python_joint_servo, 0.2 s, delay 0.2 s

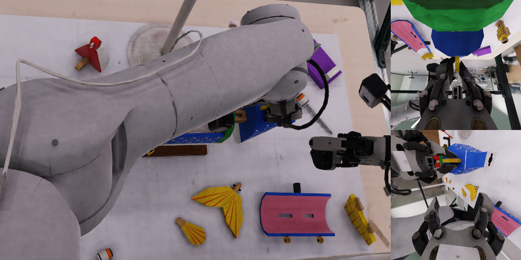R joints -94 -43 82 -90 12 -14 63, 305 -214 170, 20 85 -49, 3 -50 -86, 89. L joints 27 -95 -6 -57 -138 26 45, 382 -174 158, 0 -48 -88, 100 1 0, 7. Camera 147 199 852, 26 -28 -92, -8 -96 27
right.servo_j([-1.648, -0.752, 1.428, -1.577, 0.212, -0.246, 1.103])
right.gripper.move(0.089)
left.servo_j([0.472, -1.652, -0.107, -0.993, -2.406, 0.448, 0.793])
left.gripper.move(0.007)

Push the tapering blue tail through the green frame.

right.gripper.move(0.090)
left.servo_j([0.475, -1.624, -0.109, -1.026, -2.412, 0.443, 0.801])
left.gripper.move(0.000)
